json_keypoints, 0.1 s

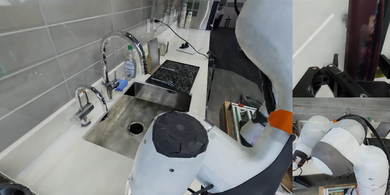R 384 486 214, 14 12 -98, 68 71 19, 70. Camera 337 568 688, 26 -75 -60, -93 -37 5
{"arm": {"points": [366.6, 471.4, 331.6, 353.3, 454.3, 205.3, 414.1, 518.4, 222.3]}}

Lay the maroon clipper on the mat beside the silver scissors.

{"arm": {"points": [365.4, 470.6, 334.0, 353.4, 455.0, 208.1, 411.4, 515.6, 224.1]}}
